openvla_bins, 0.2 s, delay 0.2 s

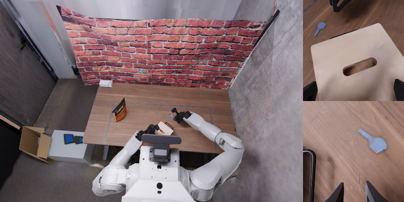R 227 169 1618, -39 19 90, 67 -61 42, 25. L 56 268 1485, 68 -3 73, 47 79 -40, 89. Camera 1555, 1 -53 -85

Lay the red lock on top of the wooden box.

127 130 128 127 128 128 73 112 130 127 127 134 155 253
